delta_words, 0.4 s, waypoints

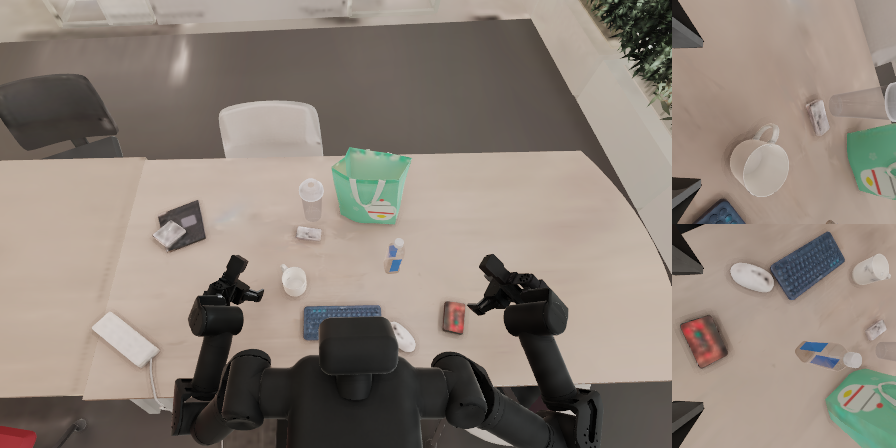R 429 1136 435, -42 86 30, 58 0 81, 107. L -272 1246 508, 32 77 56, 86 2 -52, 107. Camera 1414, 1 86 51, 100 -1 0

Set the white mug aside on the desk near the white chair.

R right 0 L right 132 down 56 away 33 tipaway 4 ccw 17 tipright 3
